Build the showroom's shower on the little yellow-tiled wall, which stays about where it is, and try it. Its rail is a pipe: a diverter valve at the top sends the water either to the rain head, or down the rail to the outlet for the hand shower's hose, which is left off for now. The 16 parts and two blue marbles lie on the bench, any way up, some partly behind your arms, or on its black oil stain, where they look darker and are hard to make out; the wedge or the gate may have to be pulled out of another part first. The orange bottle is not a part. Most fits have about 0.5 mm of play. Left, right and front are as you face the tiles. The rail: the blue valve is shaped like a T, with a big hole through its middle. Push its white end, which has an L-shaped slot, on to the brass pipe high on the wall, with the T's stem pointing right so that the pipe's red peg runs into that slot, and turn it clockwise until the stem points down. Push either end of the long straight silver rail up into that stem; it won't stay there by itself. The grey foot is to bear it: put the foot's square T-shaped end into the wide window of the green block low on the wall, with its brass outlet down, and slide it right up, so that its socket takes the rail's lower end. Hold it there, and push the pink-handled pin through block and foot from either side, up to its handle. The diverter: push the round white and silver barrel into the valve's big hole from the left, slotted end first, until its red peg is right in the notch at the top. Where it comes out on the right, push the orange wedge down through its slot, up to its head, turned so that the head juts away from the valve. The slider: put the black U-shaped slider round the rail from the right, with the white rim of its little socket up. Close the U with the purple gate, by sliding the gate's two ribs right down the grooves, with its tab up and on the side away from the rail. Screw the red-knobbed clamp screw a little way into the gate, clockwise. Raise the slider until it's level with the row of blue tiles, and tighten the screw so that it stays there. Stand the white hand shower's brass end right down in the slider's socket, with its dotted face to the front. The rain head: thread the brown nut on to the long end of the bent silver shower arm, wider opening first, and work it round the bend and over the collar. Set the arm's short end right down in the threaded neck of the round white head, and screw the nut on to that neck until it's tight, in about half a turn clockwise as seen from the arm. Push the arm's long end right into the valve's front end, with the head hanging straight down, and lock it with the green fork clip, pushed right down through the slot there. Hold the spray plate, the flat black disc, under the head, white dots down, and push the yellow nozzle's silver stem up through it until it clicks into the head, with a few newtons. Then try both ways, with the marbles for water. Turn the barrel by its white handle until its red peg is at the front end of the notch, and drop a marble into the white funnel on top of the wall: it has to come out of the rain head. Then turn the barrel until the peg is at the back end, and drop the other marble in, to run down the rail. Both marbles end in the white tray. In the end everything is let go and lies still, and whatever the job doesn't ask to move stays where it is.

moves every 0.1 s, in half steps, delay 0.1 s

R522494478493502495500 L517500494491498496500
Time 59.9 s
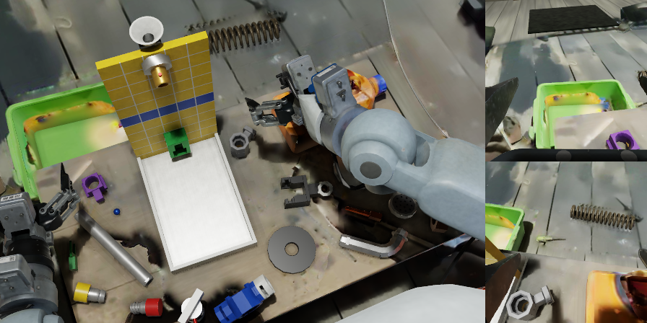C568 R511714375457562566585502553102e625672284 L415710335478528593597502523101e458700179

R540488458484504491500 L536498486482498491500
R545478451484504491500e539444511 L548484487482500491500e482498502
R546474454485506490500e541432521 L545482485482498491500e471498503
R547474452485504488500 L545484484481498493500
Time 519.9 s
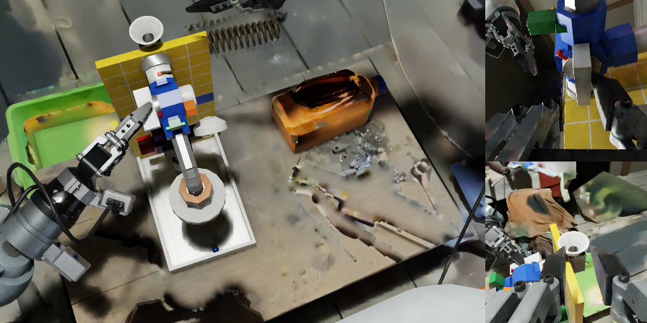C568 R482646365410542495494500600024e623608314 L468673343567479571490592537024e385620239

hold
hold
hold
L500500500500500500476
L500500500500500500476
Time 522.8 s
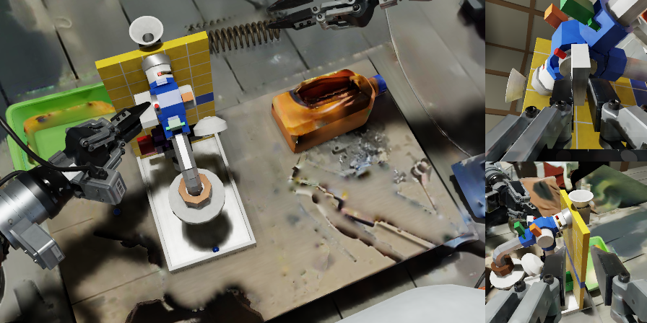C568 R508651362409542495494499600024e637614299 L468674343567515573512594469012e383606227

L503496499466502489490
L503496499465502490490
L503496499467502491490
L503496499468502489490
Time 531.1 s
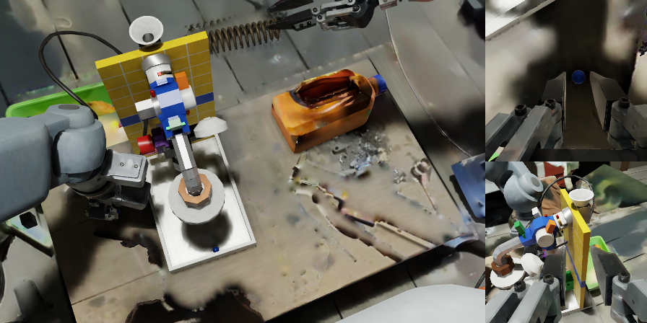C568 R508651362410542495494500600024e637614299 L443746327500600501486501401022e410605274

L500500500500498500478
L501500498500500500487
L501500498498500499490
L501500498498500499490
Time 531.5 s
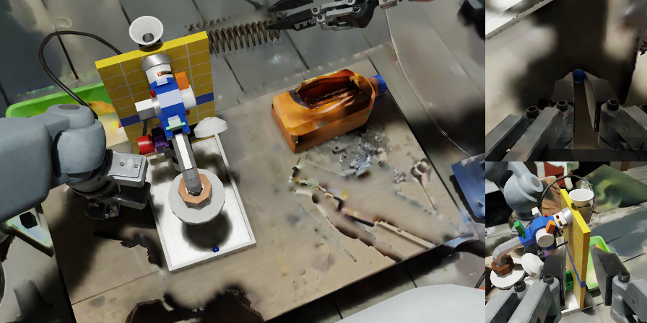C568 R508651362410542495494500600024e637614299 L443746327499600501487501401010e410605274

L503500499500500500490
L503484497
L503468497
L502460501
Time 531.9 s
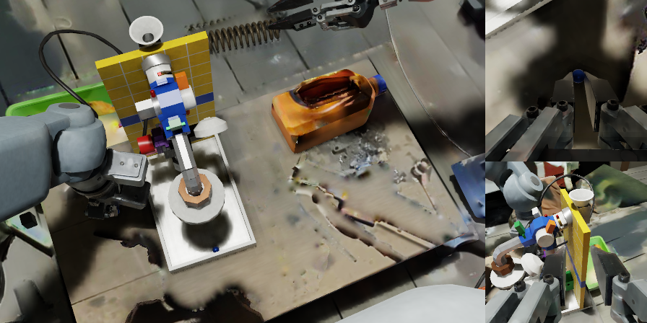C568 R508651362410542495494500600024e637614299 L443744327499600501487500401010e410604274

L502462501
L503472497e487490484
L501482496e488496487
L503492497
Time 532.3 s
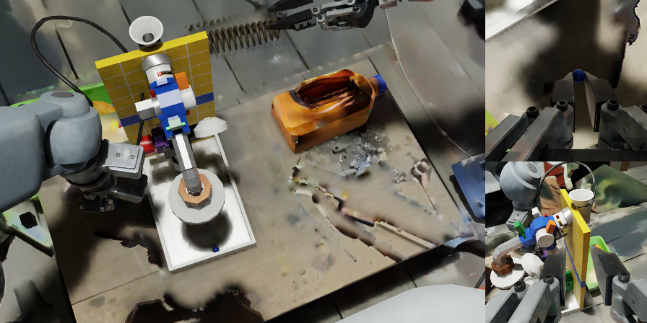C568 R508651362410542495494500600024e637614299 L442738327499600501487501401010e409600272

L503496497
L503498497
L503498497
L503498497
L503498497
L503498497
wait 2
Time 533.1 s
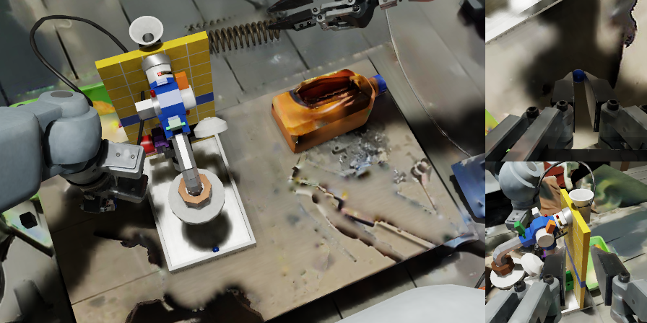C568 R508651362410542495494500600024e637614299 L443737327499600501487501401010e408599270

hold
L506464507503492486490
L514430514507484473490
L513410527510482470490
L518410524510484470490
L521412523510484470490
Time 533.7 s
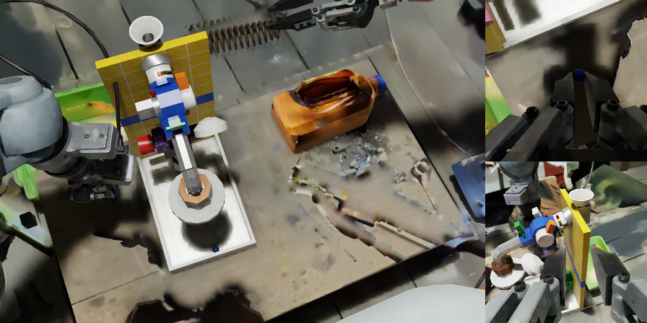C568 R508651362410542495494500600024e637614299 L446724330517598506498506400010e400597261

L518412524507484471490e456508437
L519412523507486471490e460514439
L519412527510484470490
L516408526510482470490
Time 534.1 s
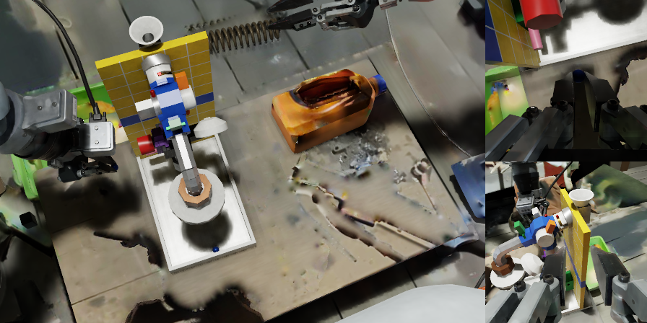C568 R508651362410542495494500600024e637614299 L450706334537592514512510401010e392597248

L516402524510484470490
L516400526510484470490
L516398526510484470490e478520453
L518398526510484470490e480524458
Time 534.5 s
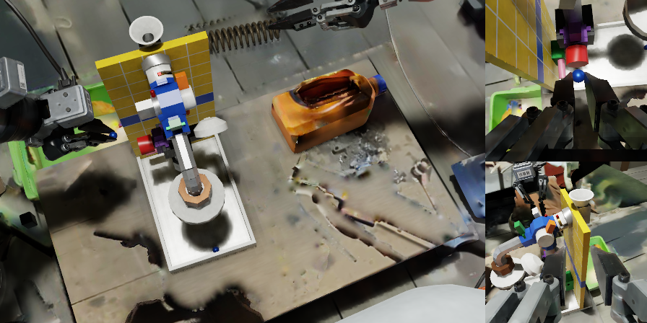C568 R508651362410542495494500600024e637614299 L453686339554580525527512404010e387598238

L522398526508484469490
L526402532508486469490
L526404538509484471490
L526422553507482471490
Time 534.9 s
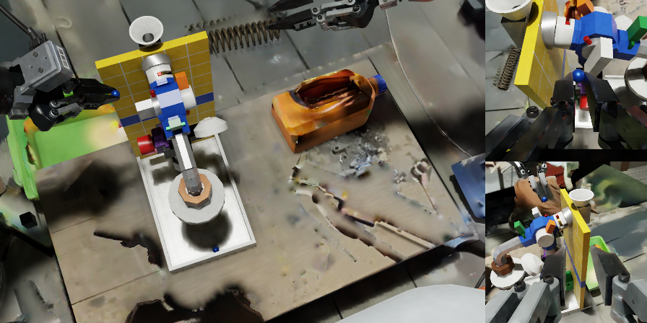C568 R508651362410542495494500600024e637614299 L458665345567564536540510409010e385601232

L533436563506484470490e499532519
L529470557504488478490e502536529
L523490546504492484490
L516502535503494488490
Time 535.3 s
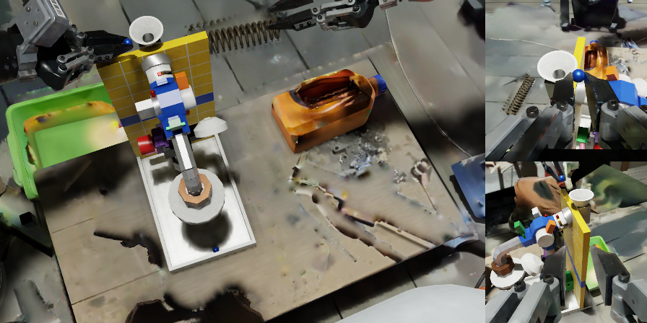C568 R508651362410542495494500600024e637614299 L464653355574550546551505414010e384606234

L512502529501494492490
L508502523500496494490
L508506518
L504510517500498496490
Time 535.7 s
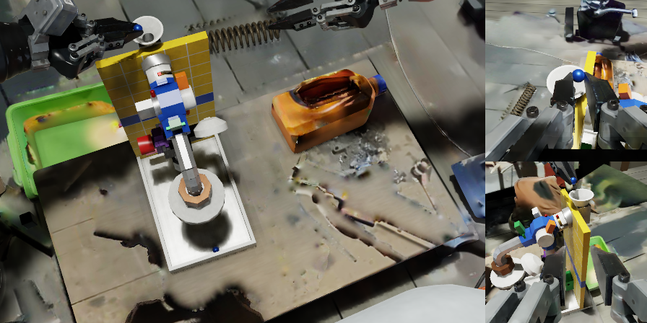C568 R508651362410542495494500600024e637614299 L467653360575545549553502415010e385608237

L505510515
L505512515501496496490
L507510514
L506510507
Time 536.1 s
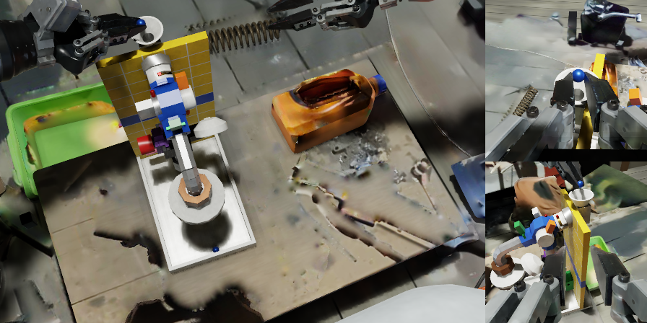C568 R508651362410542495494500600024e637614299 L467655363575543550555501417010e386609239

L505504504
L501502503
L501502503
L501502503
L501502503
L501502503
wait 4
L500500500498500499514
L500500500498500499514
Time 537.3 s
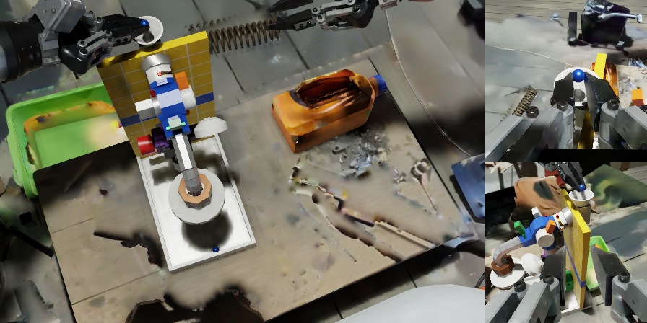C568 R508651362410542495494500600024e637614299 L468656364575542550555501417011e386610240

L500502500500500500512
hold
hold
hold
